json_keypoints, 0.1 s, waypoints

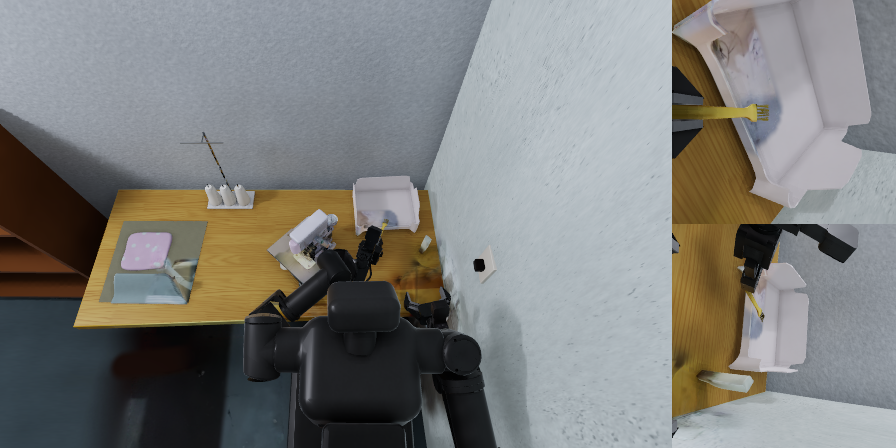R 253 -229 158, 95 14 -29, 16 -99 2, 107. L 462 -90 82, 74 -34 -58, -42 -91 0, 12. Camera -155 39 1379, 47 2 -88, 1 -100 -1
{"right": {"points": [139.6, -246.1, 192.9, 243.3, -166.5, 156.9, 263.1, -291.5, 159.8]}, "left": {"points": [372.9, -49.2, 150.9, 455.6, -104.4, 81.9, 468.8, -75.6, 81.9]}}

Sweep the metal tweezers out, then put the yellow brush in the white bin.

{"left": {"points": [390.2, -58.1, 151.3, 475.4, -107.8, 82.3, 483.7, -89.6, 82.4]}}
